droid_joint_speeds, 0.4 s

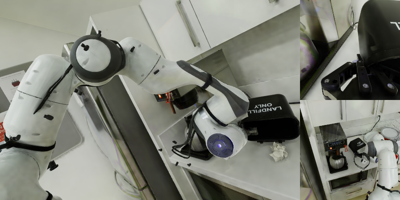R joints -35 46 1 -106 130 134 25, 664 -315 88, 92 6 -39, 2 -100 -9, 6. Camera -43 -522 472, 75 65 -11, 54 -71 -45

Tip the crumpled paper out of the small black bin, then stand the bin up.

[0.16, 0.09, -0.17, 0.29, -0.69, 0.29, 0.17, 1.00]
